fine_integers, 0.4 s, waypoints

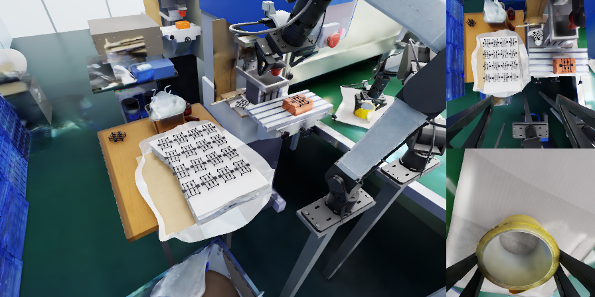R 399 -538 39, 13 -9 -99, -54 -84 0, 89. L 274 204 454, 45 -1 -89, 0 -100 1, 98. Camera -176 594 690, 66 -34 -67, -46 -89 0
39938,-53810,3919,29617,-8754,2368,8937,27450,20422,45353,30433,102,7224,9819

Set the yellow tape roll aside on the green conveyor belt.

38623,-54093,8309,29591,-9063,2220,7826,27451,20420,45355,30432,101,7225,9820
